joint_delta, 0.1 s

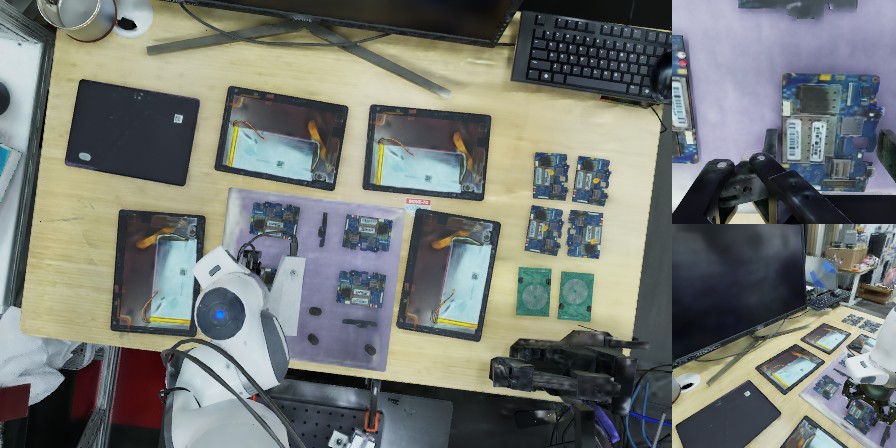R joints 0 14 17 -155 -12 169 -63, 378 140 14, 0 1 -100, -100 -1 0, 73. Camera 522 1 1103, -1 0 -100, 13 -99 0

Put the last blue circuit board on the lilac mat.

R493491508496508495493511
